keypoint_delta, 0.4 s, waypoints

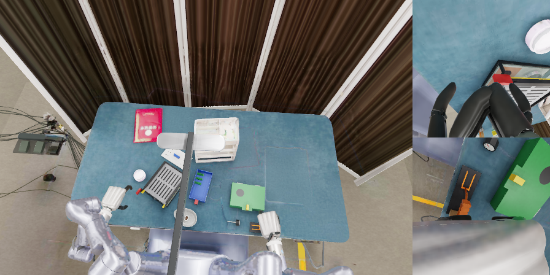R 280 1200 191, 2 97 23, -33 -21 92, 30, tips -14 96 114, -32 118 142, -31 74 86, -43 74 67, -58 71 57. L -362 1230 298, 55 83 9, 20 -23 95, 74, tips 26 82 133, 44 141 146, 34 77 77, 47 83 63, 62 81 51. Camera 1320, 1 89 45, 100 -1 0

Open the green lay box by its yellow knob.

R453516505554480556518475545t500500499i500500500 L517525498495509499469515496t500500500i500499500
